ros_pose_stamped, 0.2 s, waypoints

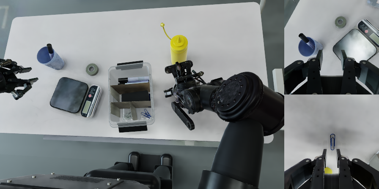R 398 -198 34, 33 8 -94, -29 96 -2, 23. L 375 310 237, 47 -22 -86, -78 -55 -29, 38. Camera 161 -193 851, 24 17 -95, 7 -98 -16
right_pose: {position: {x: 0.3980, y: -0.1981, z: 0.0344}, orientation: {x: -0.149, y: 0.974, z: 0.014, w: 0.172}}
right_gripper: {position: 0.0231}
left_pose: {position: {x: 0.3754, y: 0.3095, z: 0.2371}, orientation: {x: -0.839, y: 0.472, z: -0.268, w: 0.019}}
left_gripper: {position: 0.0384}

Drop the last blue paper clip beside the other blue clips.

right_pose: {position: {x: 0.3951, y: -0.1984, z: 0.0261}, orientation: {x: -0.150, y: 0.974, z: 0.013, w: 0.172}}
right_gripper: {position: 0.0239}
left_pose: {position: {x: 0.3755, y: 0.3093, z: 0.2373}, orientation: {x: -0.839, y: 0.472, z: -0.269, w: 0.020}}
left_gripper: {position: 0.0389}
